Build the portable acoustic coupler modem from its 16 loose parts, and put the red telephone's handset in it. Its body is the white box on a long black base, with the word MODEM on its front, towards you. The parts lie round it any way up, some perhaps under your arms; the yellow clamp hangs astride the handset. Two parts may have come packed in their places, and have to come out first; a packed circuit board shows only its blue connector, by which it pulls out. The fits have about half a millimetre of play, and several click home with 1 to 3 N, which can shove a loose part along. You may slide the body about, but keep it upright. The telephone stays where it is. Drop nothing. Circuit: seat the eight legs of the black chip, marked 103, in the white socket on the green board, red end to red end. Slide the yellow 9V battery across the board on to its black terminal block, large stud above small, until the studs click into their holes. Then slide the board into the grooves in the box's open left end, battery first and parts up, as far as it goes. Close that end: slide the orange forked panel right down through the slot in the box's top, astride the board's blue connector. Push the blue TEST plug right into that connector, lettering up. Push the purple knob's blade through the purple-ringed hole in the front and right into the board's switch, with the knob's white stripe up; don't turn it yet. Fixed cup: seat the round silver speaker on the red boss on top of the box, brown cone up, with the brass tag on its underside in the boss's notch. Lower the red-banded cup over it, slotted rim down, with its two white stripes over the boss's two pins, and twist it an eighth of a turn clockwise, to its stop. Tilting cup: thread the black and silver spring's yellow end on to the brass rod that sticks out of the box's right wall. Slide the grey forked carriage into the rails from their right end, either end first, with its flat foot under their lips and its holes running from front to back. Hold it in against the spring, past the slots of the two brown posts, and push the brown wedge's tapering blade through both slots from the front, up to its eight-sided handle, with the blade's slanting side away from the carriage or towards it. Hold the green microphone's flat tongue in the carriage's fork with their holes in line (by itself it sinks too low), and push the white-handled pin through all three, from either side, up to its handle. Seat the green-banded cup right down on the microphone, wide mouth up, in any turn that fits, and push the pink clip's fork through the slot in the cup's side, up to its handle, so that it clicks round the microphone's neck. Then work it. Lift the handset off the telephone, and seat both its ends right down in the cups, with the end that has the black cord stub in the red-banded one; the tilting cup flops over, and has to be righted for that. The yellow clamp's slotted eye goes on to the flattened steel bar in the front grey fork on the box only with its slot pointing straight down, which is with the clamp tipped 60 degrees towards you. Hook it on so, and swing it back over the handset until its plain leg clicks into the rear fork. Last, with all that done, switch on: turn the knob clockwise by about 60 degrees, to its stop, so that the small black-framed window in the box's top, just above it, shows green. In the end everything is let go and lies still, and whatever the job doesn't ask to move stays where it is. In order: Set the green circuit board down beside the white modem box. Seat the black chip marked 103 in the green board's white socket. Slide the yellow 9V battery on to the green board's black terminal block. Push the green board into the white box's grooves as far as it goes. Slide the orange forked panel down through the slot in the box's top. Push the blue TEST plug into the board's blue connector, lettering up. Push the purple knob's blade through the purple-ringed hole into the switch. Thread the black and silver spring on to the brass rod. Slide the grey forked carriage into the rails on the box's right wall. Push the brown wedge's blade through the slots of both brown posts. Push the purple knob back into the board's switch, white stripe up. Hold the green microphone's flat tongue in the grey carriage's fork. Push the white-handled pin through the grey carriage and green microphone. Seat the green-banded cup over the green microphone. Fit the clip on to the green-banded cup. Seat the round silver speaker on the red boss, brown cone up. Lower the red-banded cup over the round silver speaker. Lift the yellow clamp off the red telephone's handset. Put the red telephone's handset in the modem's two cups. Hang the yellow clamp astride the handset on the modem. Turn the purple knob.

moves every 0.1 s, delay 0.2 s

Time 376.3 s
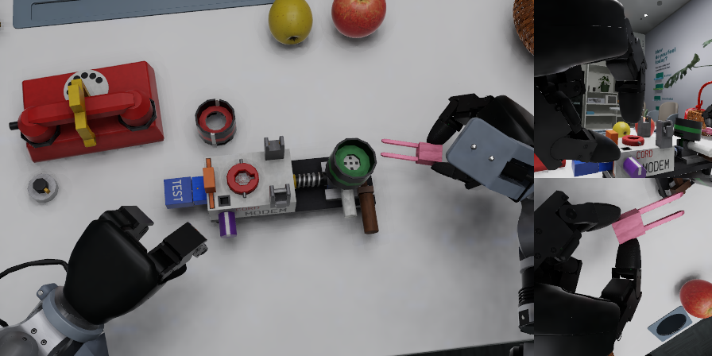C571 R543679323432573494491499600021e560649259 L478670292550574545435566463025e431635238

R499505496501492504490
R499505497501496503490
R499504499501497503490
R500502500501499503490
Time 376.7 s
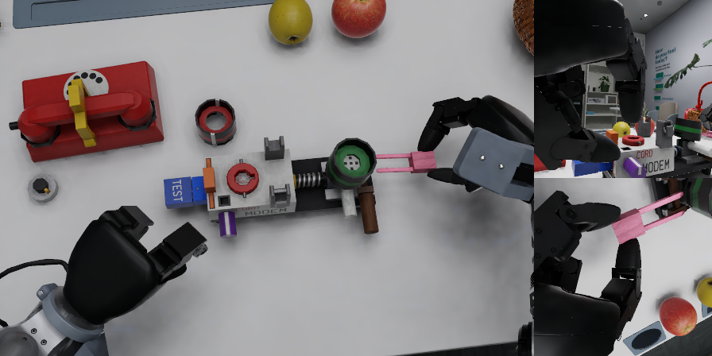C571 R541681321431571485476498597021e561646263 L478670292550574545435566463025e431635238

hold
R503499500
R503498501
R503497501
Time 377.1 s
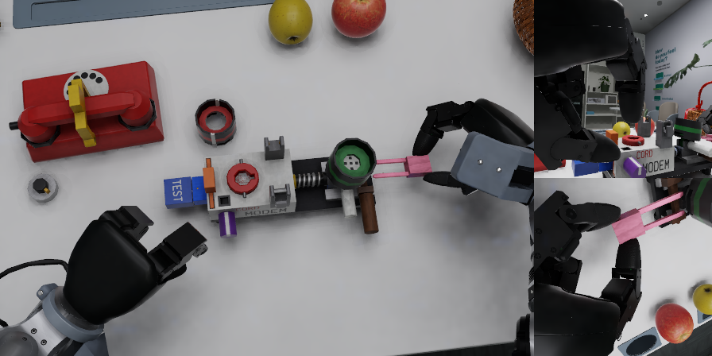C571 R540682321431570483474498596021e561646265 L478670292550574545435566463025e431635238

R502497501
R502498501
hold
hold
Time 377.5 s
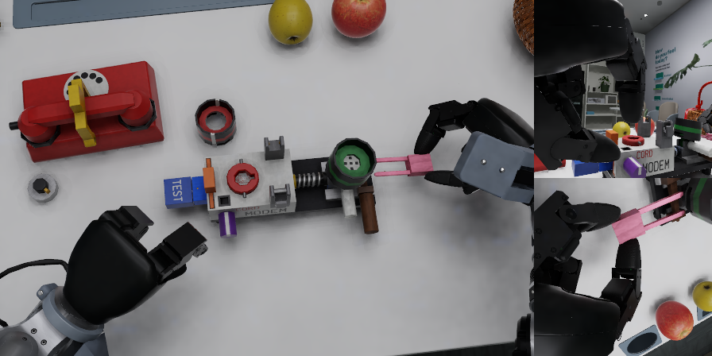C571 R541682321430569484475496597021e561646264 L478670292550574545435566463025e431635238

hold
R499501499
R498502498501501499490
R498502499
R497500500
R498500501
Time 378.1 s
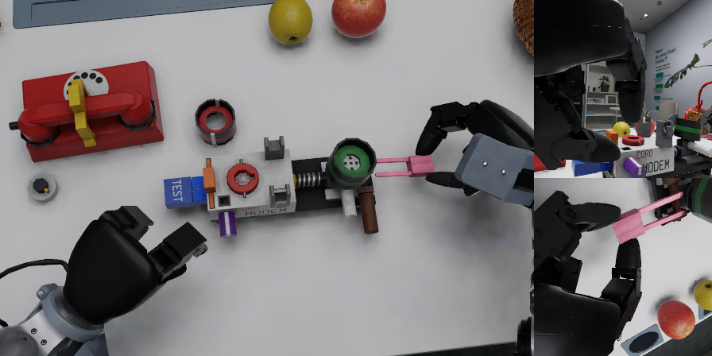C571 R541682321430570486476496597021e561646264 L478670292550574545435566463025e431635238

R498500500
R498501500
R498501500
R498501500
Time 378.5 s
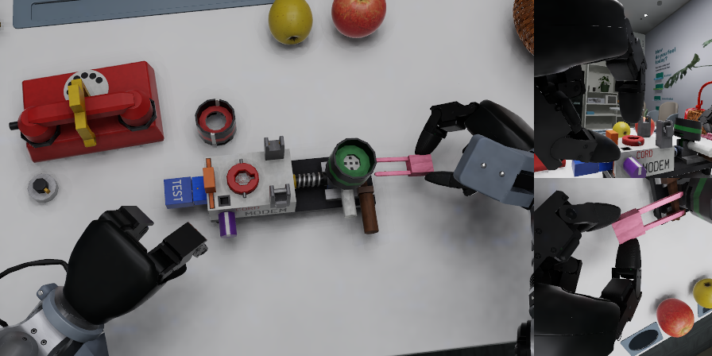C571 R541682321430570486477495597021e561646263 L478670292550574545435566463025e431635238

hold
hold
hold
hold
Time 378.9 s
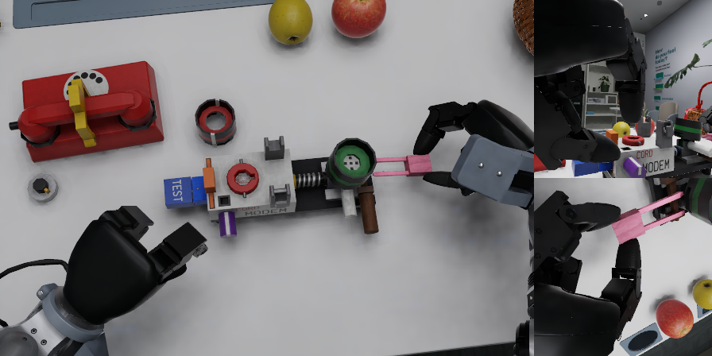C571 R540682321430570486476496597021e561647263 L478670292550574545435566463025e431635238

hold
R498500500
R497500501
R497500501499499500490
R497501500
R497500500
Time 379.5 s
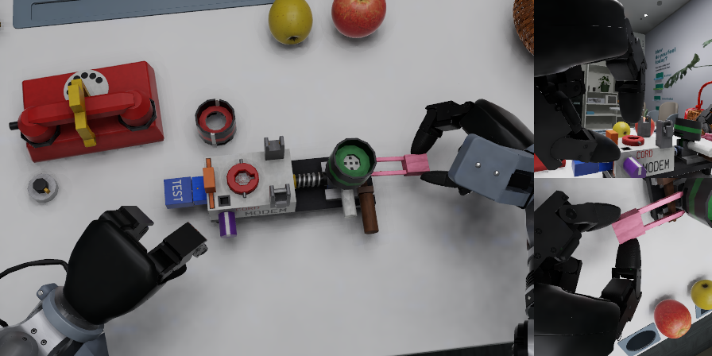C571 R539682321430570486476496597021e560647263 L478670292550574545435566463025e431635238

R497501499
R497500499
R497500498
R497500498
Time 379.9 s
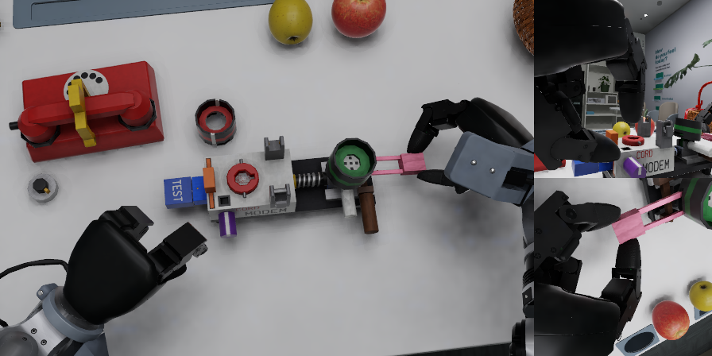C571 R538682321430570485475496597021e560647263 L478670292550574545435566463025e431635238

R497500499
R497500499
R498501499
hold
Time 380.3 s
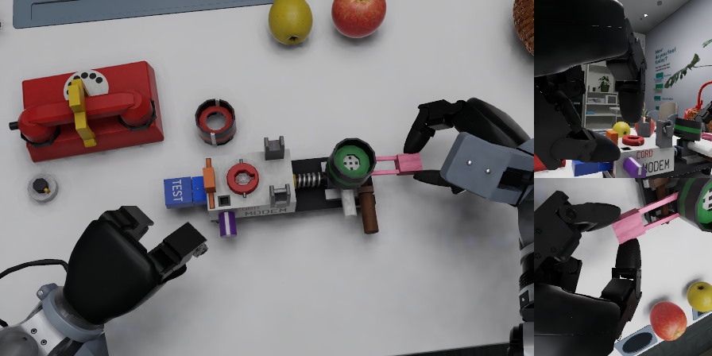C571 R537681321430570485475496597021e560647263 L478670292550574545435566463025e431635238

hold
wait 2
R497500499500500500507
R493500499
R491499499
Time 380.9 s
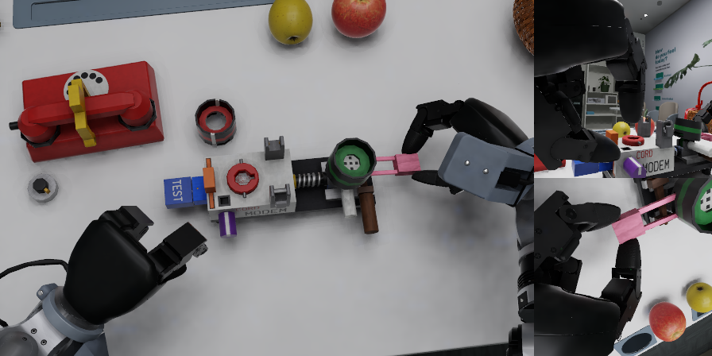C571 R536681321430570485475496597021e559648262 L478670292550574545435566463025e431635238

R491498499
R494499499
R494499500
R493499500
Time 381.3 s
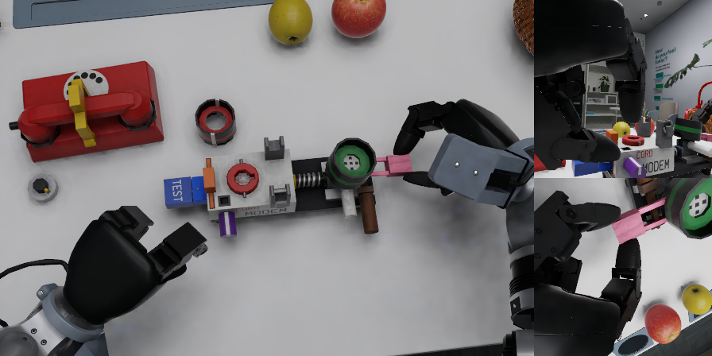C571 R534681321430570485476496597021e558649261 L478670292550574545435566463025e431635238

R493499499
R496499499
hold
hold
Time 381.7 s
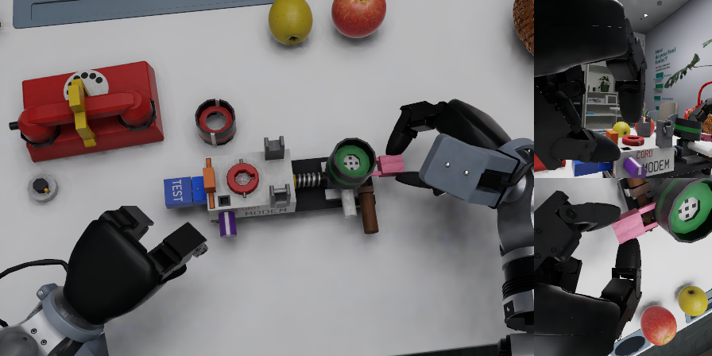C571 R532681321430570485476496597021e557650261 L478670292550574545435566463025e431635238

hold
R497500500
R494500499
R493499499
R493499499
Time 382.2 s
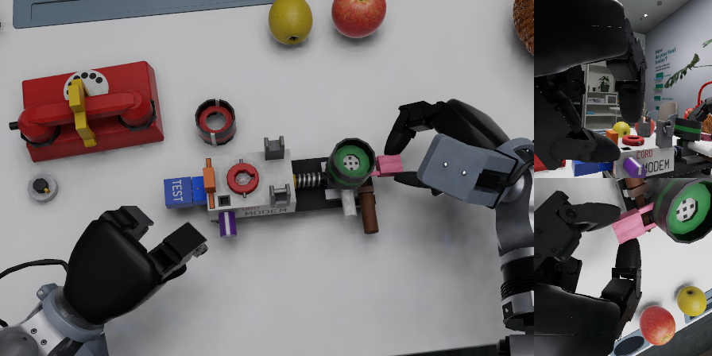C571 R531681320430570485476496597021e557650260 L478670292550574545435566463025e431635238

R493499500
R494499500
R495499500
R496499500
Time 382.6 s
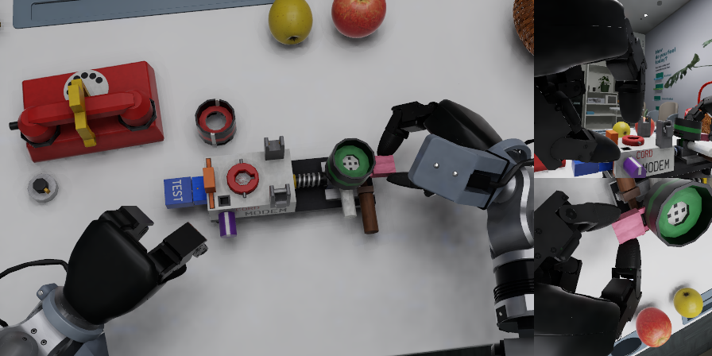C571 R529680320430570485476496597021e556650260 L478670292550574545435566463025e431635238

R496500499
R495500499
R496500500
R497499500
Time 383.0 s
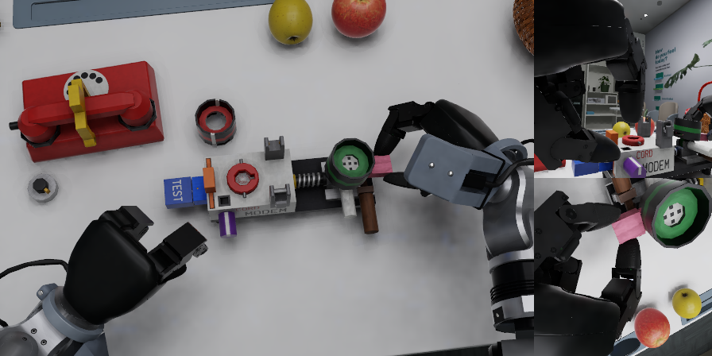C571 R528680320430570485476496597021e556651260 L478670292550574545435566463025e431635238

R498500500
R498499500
hold
R498500500
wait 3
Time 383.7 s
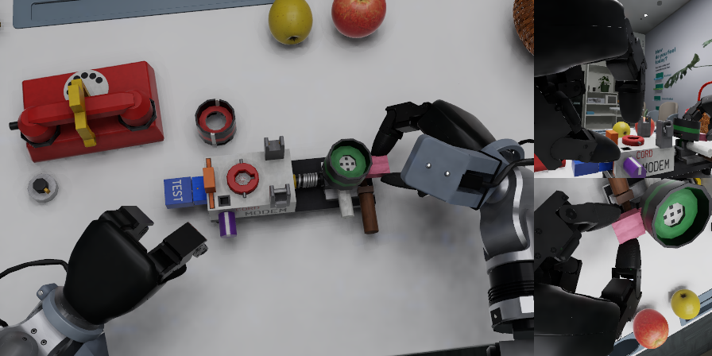C571 R528680320430570485476496597021e556651260 L478670292550574545435566463025e431635238

R499500500500499500520 L487503507496494498527
R500500500500499499520 L474506515493488496527
R500501500499500499514 L475505515494488496523
R502501501499501499510 L472504517494486496515
R502501501499501500508 L470505519493484495511
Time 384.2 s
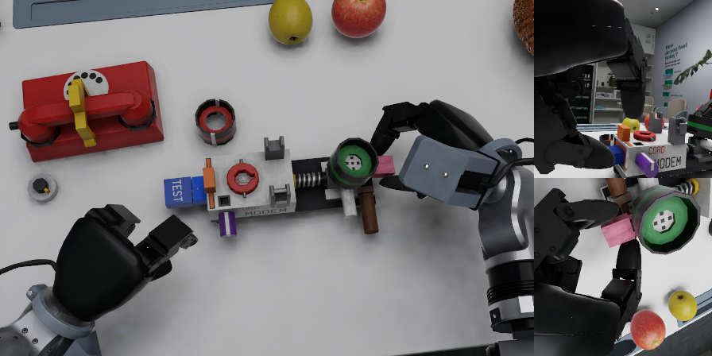C571 R527680320430570484474496597028e555651260 L472672295548576545440565453041e431635238

R502500500500500500506 L475504516494487496508
R504494500500500500505 L473504517494486496507
R506486501500500500505 L470505519492484495506
R508480501502499497505 L464506523491480494505
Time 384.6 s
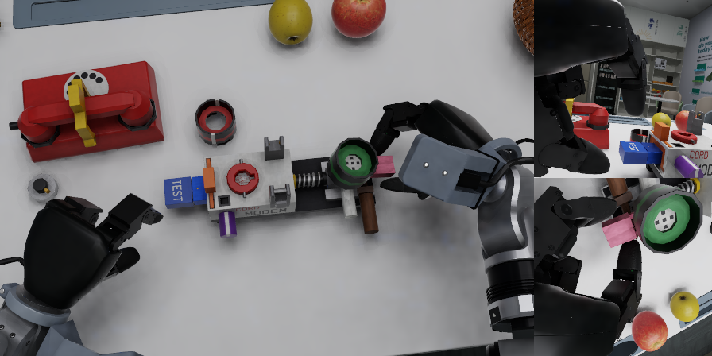C571 R527680320431570484474497597031e556651260 L464674299545577546451564441047e431635239

R508479501503498495505 L464506522490479494505
R509480494505495490505 L464505521490479494505
R511483487506493487505 L465505521490479494505
R513484476507492485505 L469504519491480494505
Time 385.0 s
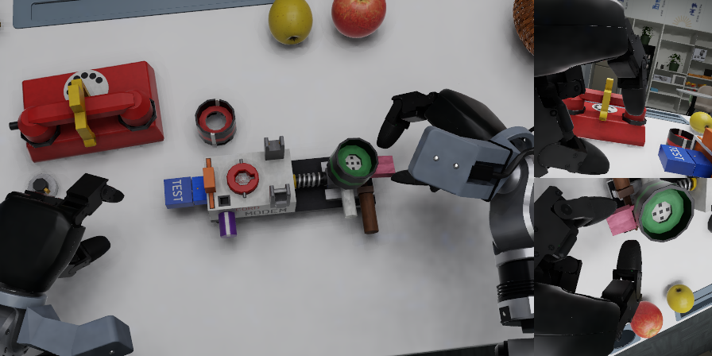C571 R530674320435575484471496596031e558650258 L453677306540580546471558424047e432636240

R513484469506492487500 L473503517492482495505
R513485471506494489500 L478502514494485496505
R514484471506495491500 L480501513494486496505
R515485468506496491500 L481501512494485496500
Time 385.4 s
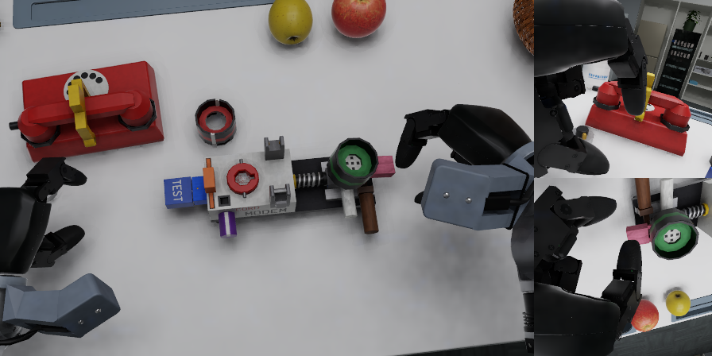C571 R536670309451586484461495592032e564649249 L443680311535582545493550414048e432637242

R515485467505496492500 L482500512494486496500
R509488480504497496500 L482500513493484496500
R504492493503498499500 L481501514492482495500
R501497499 L482502514491479494500
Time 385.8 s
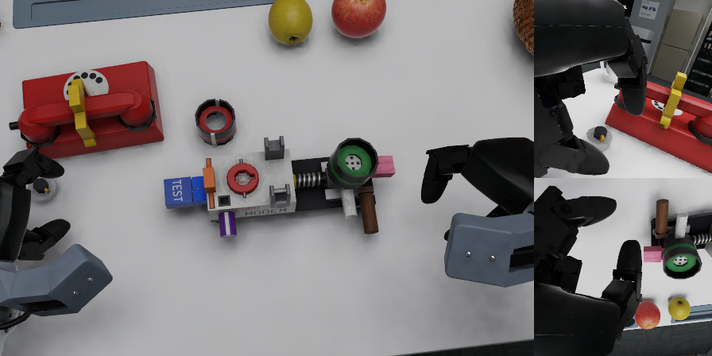C571 R540667300459590486456494590032e567648242 L438681313532584543508543410048e433638242

R502499499 L483501513491479494500
R502499499 L485501511491479495500
R502499499 L486501510491479495500
L489501509490479494500
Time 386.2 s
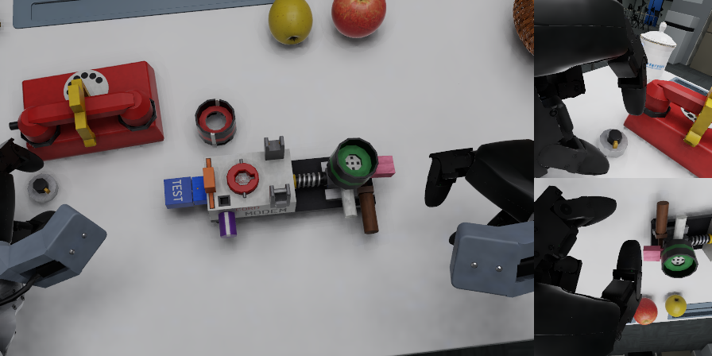C571 R540666300459590487455493589032e568648241 L433683317529587540532531410048e434639244

L490501508490480494500
L492501507490480495500
L493502506490480495500
L495503505490480495500
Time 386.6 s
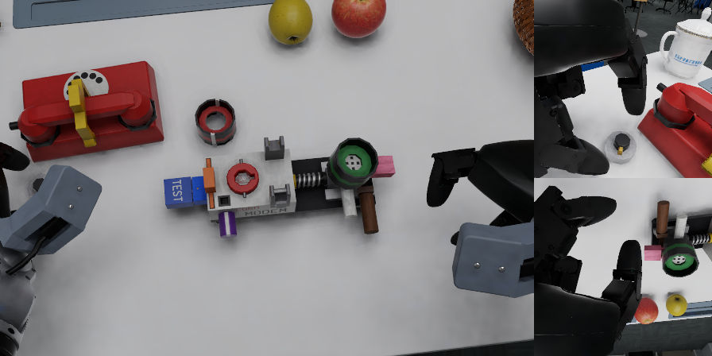C571 R540666299459590487456493589032e568648241 L430685319527590536555516418048e436640248

L495503504490479495500
L496504503490479496500
L495504502490479496500
L495502501493486498500
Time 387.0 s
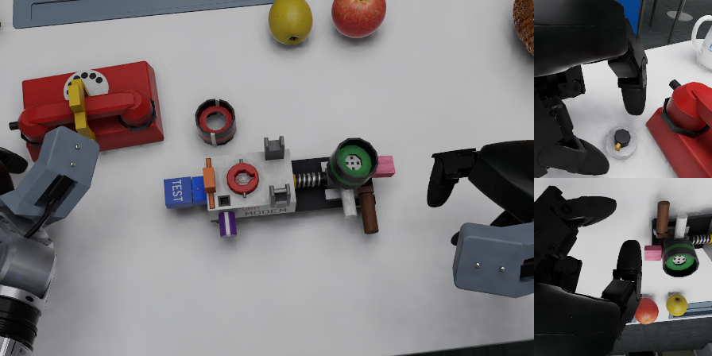C571 R540666299459590487456493589032e568648241 L430687320526592530573502432048e439642253

L495499501497493500500
L496497502
L499495505
L499495505
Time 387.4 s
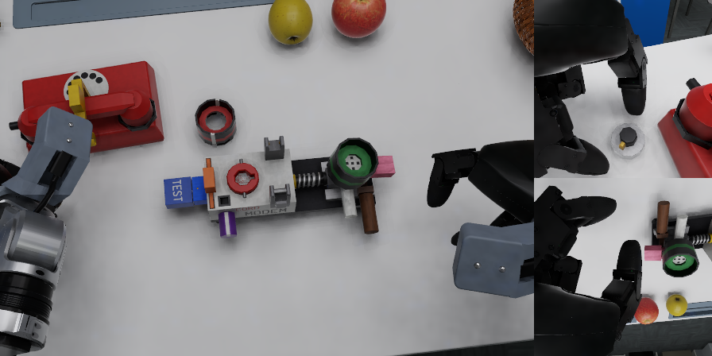C571 R541666299459590487456493589032e568648241 L429689319525593527581495442048e441642257

L499495505
L499496504
L499497503
L499498502
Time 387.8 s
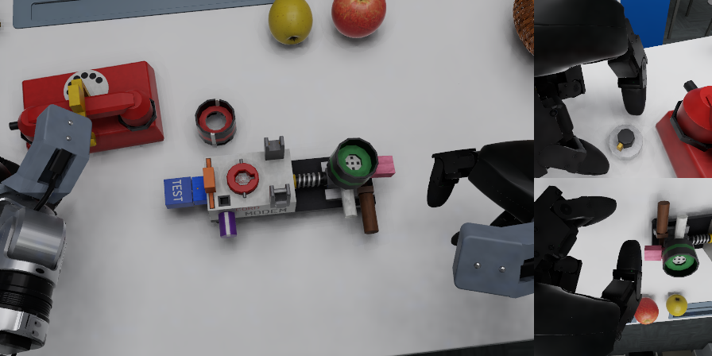C571 R541666299459590487456493589032e568648241 L428688320525593528581496442048e441642257

hold
hold
hold
L501505501
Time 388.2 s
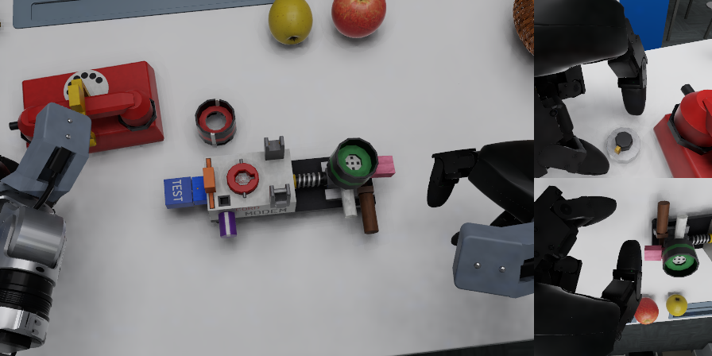C571 R541666299459590487456493589032e568648241 L428687320524593528581497442048e442642257

L502509501
L502511501
L501510501
L501509501
L501508500
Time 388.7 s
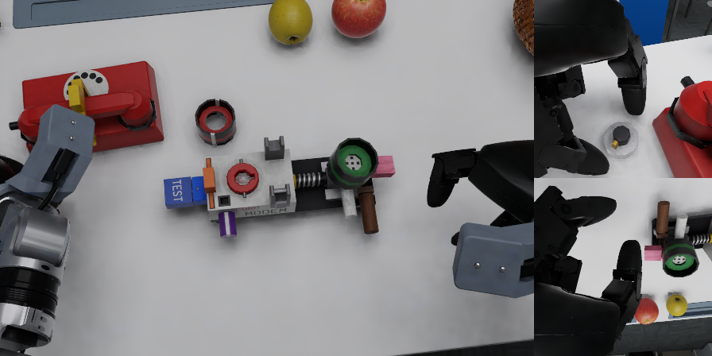C571 R541666299459590487456493589032e568648241 L429690321525593528581496442048e443643258

L501508500
L501508501
L501505500
L500503500
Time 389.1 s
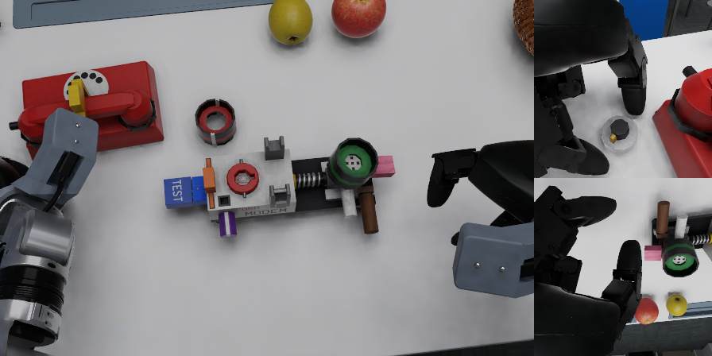C571 R541666299459590487456493589032e568648241 L429693322525593529581496442048e444643259

hold
hold
hold
hold
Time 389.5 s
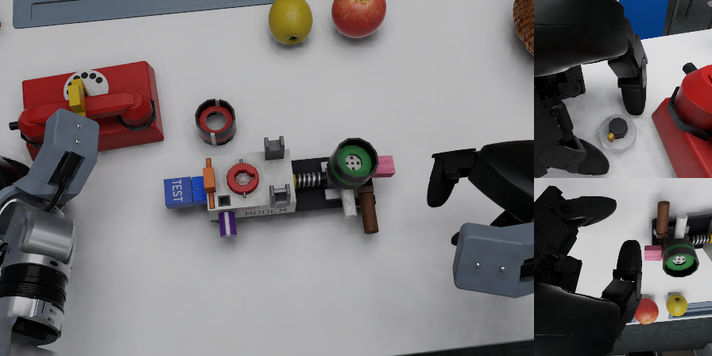C571 R541666299459590487456493589032e568648241 L429693322524593529582497442048e445643260

hold
L501500499499501500468
L500500499500501500468
L500500500500501500475
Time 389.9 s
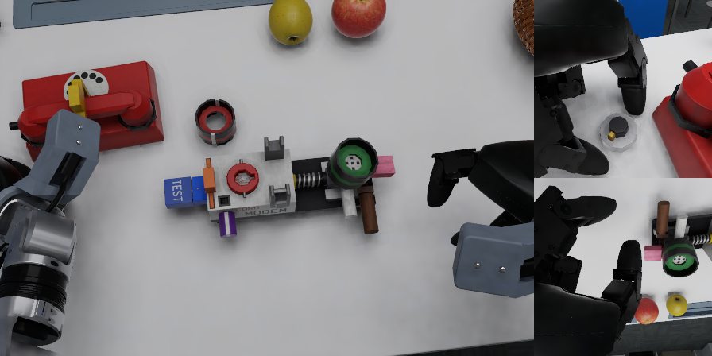C571 R541666299459590487456493589032e568648241 L429694322524593528581497441038e445643260

L499500500500500500488
L499501499499500500488
L499500499500500500488
hold
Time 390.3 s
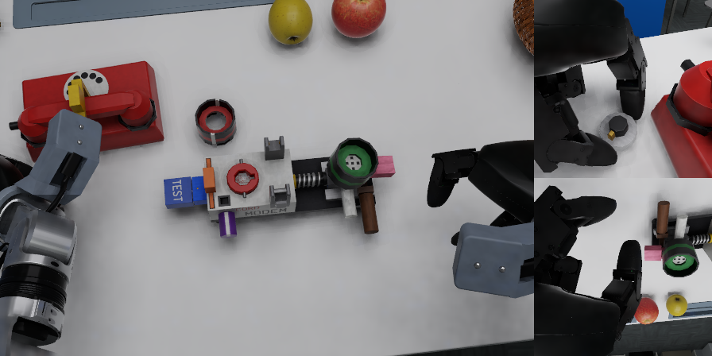C571 R541666299459590487456493589032e568648241 L429694322524593528581496441033e444643259

hold
hold
hold
L500499500
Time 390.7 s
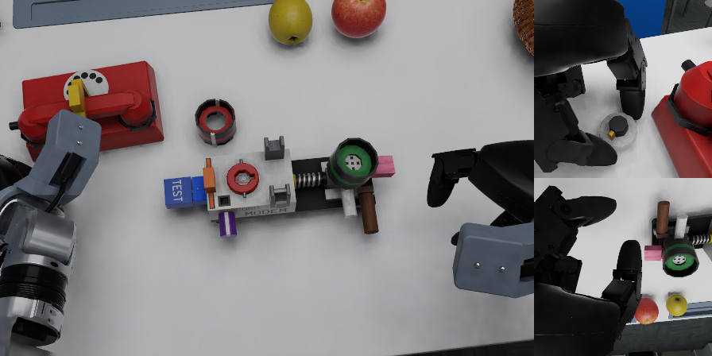C571 R541666299459590487456493589032e568648241 L429693321524593528581496441033e444643259

L500497500
L500496500
L500496499
L501497499
L501497499
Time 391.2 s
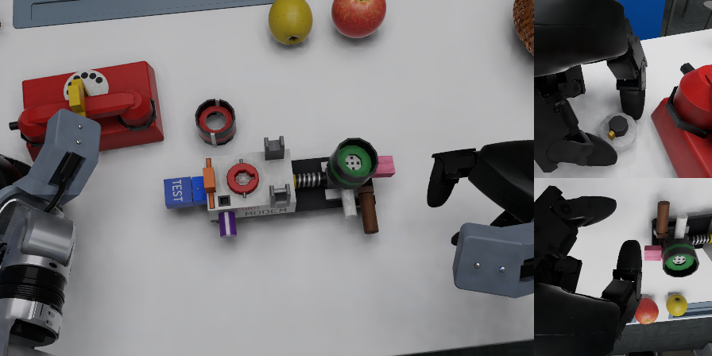C571 R541666299459590487456493589032e568648241 L429692322524593528580497441033e444643259

L502496499
L502496499
L505495497499501500490
L507494495500503500490
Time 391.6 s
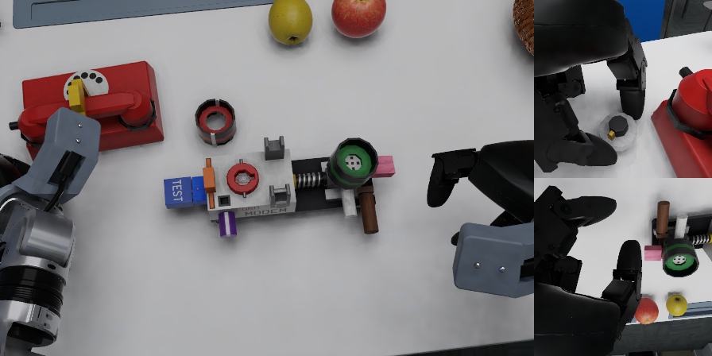C571 R541666299459590487456493589032e568648241 L430691321524593528580497441033e443643258

L514493489500507500490
L522493485500510499490
L531492482500513499490
L536493480500513499490
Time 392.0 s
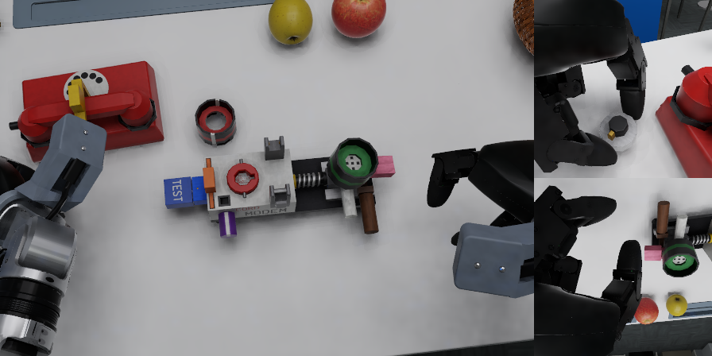C571 R541666299459590487456493589032e568648241 L434689317526593525575497434033e441644253

L535494480500513500490
L535494479500512500490
L534495478501512500490
L535496477500512500490
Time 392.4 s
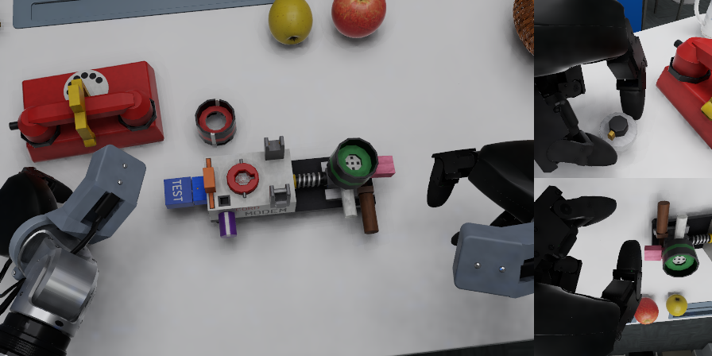C571 R541666299459590487456493589032e568648241 L445688310529593520565496424033e440645247

L534496477501512500490
L534496477500512501490
L534497477500511500490
L535499476500512500490
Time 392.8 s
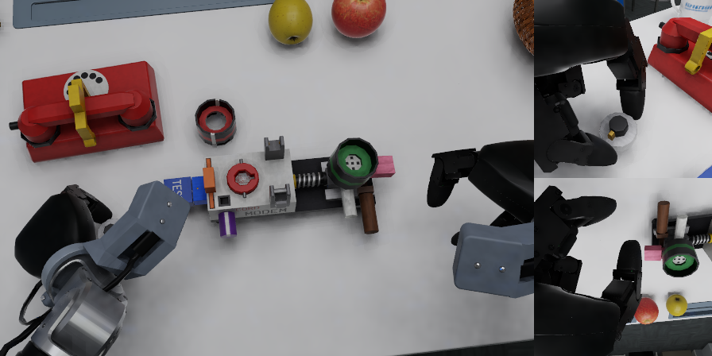C571 R540666299459590487456493589032e568648241 L457686302532593516554496416033e440646242

L533501476500512500490
L529501479500511500490
L525501483500509500490
L520505485499507500490
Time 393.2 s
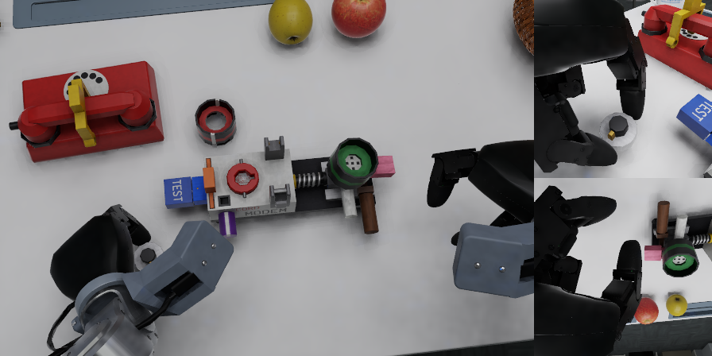C571 R540666299459590487456493589032e568648241 L468686295533594512542497409033e441647240

L515509488499506499490
L512510490499505499490
L510509492499504499490
L508508493
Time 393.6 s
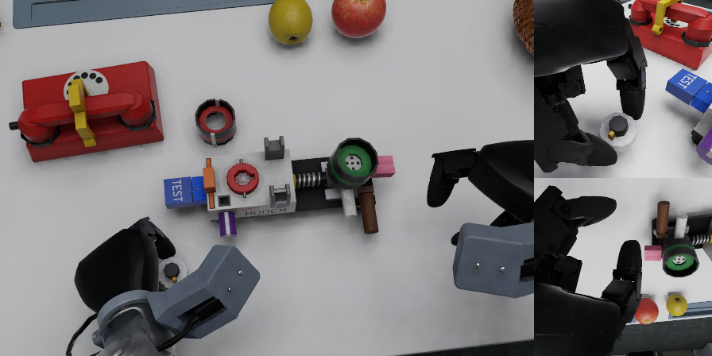C571 R540666299459590487456493589032e568648241 L473687292534594509535497406033e442648239

L508508493499502499490
L508507493499502500490
L508507493499503500490
L507506494
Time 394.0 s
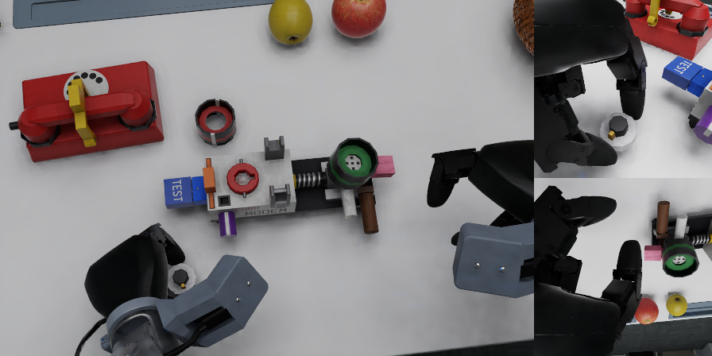C571 R540666299459590487456493589032e568648241 L475690290534594508532497405033e442648239

L505504496
L504503497
L504502497
L503502497
